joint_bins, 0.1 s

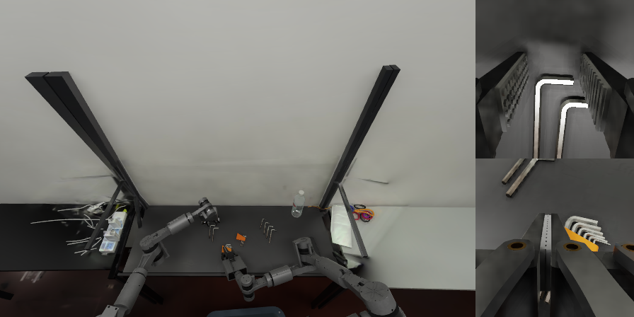R joints -44 107 14 -89 -19 84 96, 411 83 27, 79 33 -52, 27 -94 -18, 0. L joints 17 89 -35 -55 -58 85 -60, 579 159 16, 15 -1 -99, 1 -100 1, 38. Camera -48 1 1213, 70 -2 -72, -6 -100 -3

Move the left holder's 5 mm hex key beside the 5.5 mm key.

128 128 128 128 128 128 128 0 126 127 127 125 127 131 127 123
